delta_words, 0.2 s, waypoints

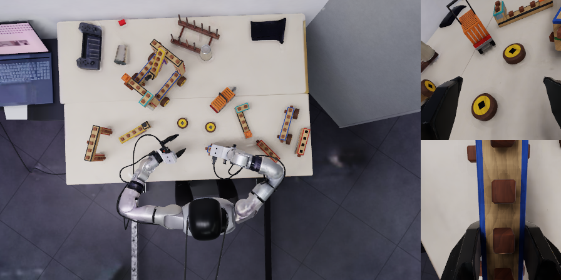R 68 1426 6, -25 96 8, 23 -2 97, 31. L -133 1374 50, 76 33 55, 38 46 -80, 71. Camera 1505, 0 100 5, 100 0 0

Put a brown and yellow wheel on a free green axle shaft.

R up 2 cw 1 tipleft 1 close 31 L left 10 down 40 away 40 tipnear 17 ccw 13 tipleft 1 open 1
